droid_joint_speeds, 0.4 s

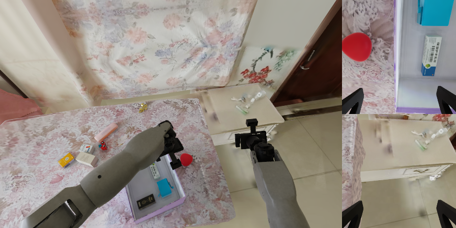R joints 7 -9 0 97 1 -40 1, 587 -295 196, 77 -9 -64, 2 -99 16, 89. L joints 24 29 -51 -91 -55 -21 86, 491 93 168, -1 0 -100, -43 90 0, 88. Torso joints -65. Base. Camera 158 61 936, 60 2 -80, 2 -100 -2

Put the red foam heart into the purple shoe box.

[0.00, 0.00, 0.00, 0.00, 0.00, 0.00, 0.00, 0.01, 0.20, -0.24, -0.23, 0.23, 0.00, 0.15, -0.02, 0.00, 0.000, 0.000, -0.001, 0.000]
